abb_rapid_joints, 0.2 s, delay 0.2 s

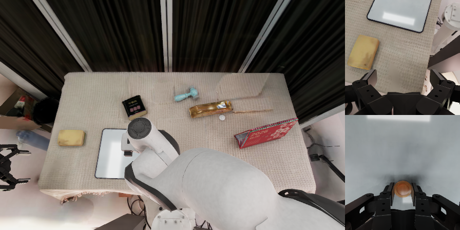R joints 26 31 17 -121 -17 150 -89, 413 147 25, 0 0 -100, 99 17 0, 27. L joints 29 -5 30 -144 -24 121 95, 261 539 169, 20 -43 -88, -91 -42 0, 85. Camera 260 36 843, 39 5 -92, 17 -99 2
T_ROB_R: MoveAbsJ [26.2,30.9,17.0,-121.4,-17.4,150.3,-88.9], vmax, fine, tool0;
T_ROB_R: g_MoveTo 26.8;
T_ROB_L: MoveAbsJ [29.0,-5.4,30.4,-144.0,-23.6,120.6,94.7], vmax, fine, tool0;
T_ROB_L: g_MoveTo 84.7;

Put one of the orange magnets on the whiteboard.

T_ROB_R: MoveAbsJ [25.7,30.3,17.2,-122.4,-17.2,150.7,-89.5], vmax, fine, tool0;
T_ROB_R: g_MoveTo 0.0;
T_ROB_L: g_MoveTo 84.9;
